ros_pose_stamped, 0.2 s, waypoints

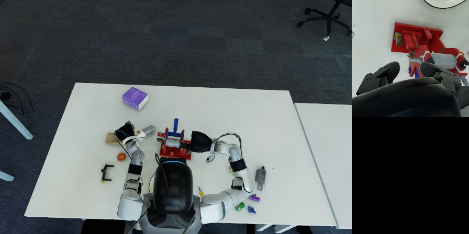R 291 -82 178, 39 24 -89, -15 97 19, 33, tips -15 64 130, -16 106 127, -50 43 60. L 397 200 87, 44 -21 -88, 85 42 33, 38, tips 9 58 125, 10 104 132, 45 40 55. Camera -152 3 1053, 56 -1 -83, 2 -100 3
right_pose: {position: {x: 0.2912, y: -0.0815, z: 0.1776}, orientation: {x: -0.055, y: 0.971, z: 0.110, w: 0.207}}
right_gripper: {position: 0.0330}
right_thumb: {thumb_x: -0.0147, thumb_y: 0.0638, thumb_z: 0.1298}
right_index: {index_x: -0.0158, index_y: 0.1055, index_z: 0.1273}
right_middle: {middle_x: -0.0497, middle_y: 0.0429, middle_z: 0.0597}
left_pose: {position: {x: 0.3968, y: 0.1996, z: 0.0873}, orientation: {x: 0.537, y: 0.806, z: 0.037, w: 0.247}}
left_gripper: {position: 0.0378}
left_thumb: {thumb_x: 0.0088, thumb_y: 0.0580, thumb_z: 0.1253}
left_index: {index_x: 0.0101, index_y: 0.1038, index_z: 0.1318}
left_middle: {middle_x: 0.0450, middle_y: 0.0398, middle_z: 0.0547}

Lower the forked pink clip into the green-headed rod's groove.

right_pose: {position: {x: 0.2714, y: -0.0903, z: 0.1744}, orientation: {x: -0.058, y: 0.969, z: 0.123, w: 0.206}}
right_gripper: {position: 0.0296}
right_thumb: {thumb_x: -0.0147, thumb_y: 0.0633, thumb_z: 0.1299}
right_index: {index_x: -0.0156, index_y: 0.1048, index_z: 0.1271}
right_middle: {middle_x: -0.0497, middle_y: 0.0429, middle_z: 0.0596}
left_pose: {position: {x: 0.3972, y: 0.2049, z: 0.0853}, orientation: {x: 0.506, y: 0.834, z: 0.045, w: 0.217}}
left_gripper: {position: 0.0445}
left_thumb: {thumb_x: 0.0086, thumb_y: 0.0586, thumb_z: 0.1252}
left_index: {index_x: 0.0100, index_y: 0.1031, index_z: 0.1317}
